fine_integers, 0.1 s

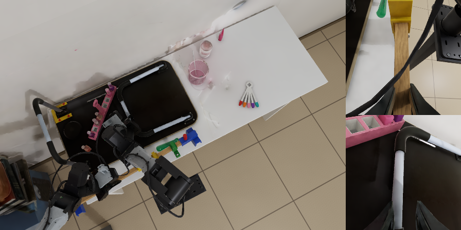R 369 -193 62, 74 -31 -60, 3 -87 48, 27. L 156 -55 104, -10 -73 -67, -98 -6 21, 16. Camera 15 -224 1249, 23 -12 -97, -45 -89 0
36881,-19291,6152,24501,3132,10697,2682,15638,-5455,10407,18069,-15488,5764,1602

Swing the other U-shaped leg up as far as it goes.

37637,-18646,5947,24272,2708,11203,2572,15394,-5440,9560,18067,-15335,5571,0
